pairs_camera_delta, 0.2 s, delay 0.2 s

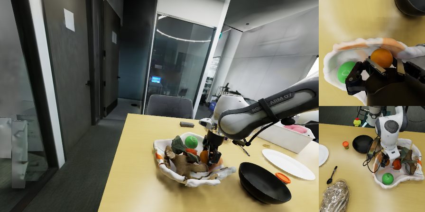R 241 273 571, -17 93 34, -7 33 -94, 70. Camera 441, 16 -93 -33

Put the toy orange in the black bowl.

position x=+4 y=+1 z=+0 rotation rx=+0.0 ry=+0.2 rz=-0.5 grip=-40
